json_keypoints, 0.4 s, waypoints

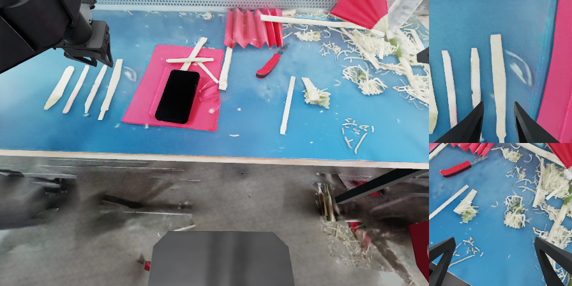R 520 -366 174, 58 27 -77, 42 -91 1, 99. L 619 301 70, 28 4 -96, -1 -100 -5, 36. Base. Camera 219 25 373, 50 0 -87, 0 -100 0
{"right": {"points": [449.5, -397.8, 265.5, 494.4, -311.7, 173.3, 544.9, -419.4, 174.0]}, "left": {"points": [585.4, 295.7, 184.6, 618.8, 273.0, 68.2, 619.5, 329.1, 71.0]}, "base": [0.0, 0.0, 0.000]}

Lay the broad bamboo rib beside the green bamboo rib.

{"left": {"points": [580.0, 145.6, 186.4, 606.5, 124.1, 67.8, 611.5, 180.9, 72.4]}}
